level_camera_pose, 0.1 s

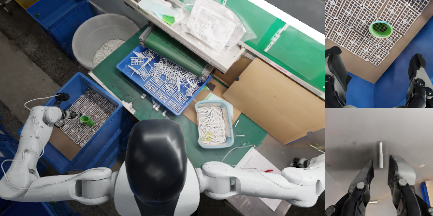R 762 1098 -7, 0 100 0, -70 0 71, 21. L -571 1029 292, 1 96 27, 100 0 -4, 91. Camera 1124, -1 95 31, 100 2 0
R691774248500600500430500571021 L357757323501596527600500496091

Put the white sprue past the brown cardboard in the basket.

R690776248500600500430500572021 L357757323501596527600500496092
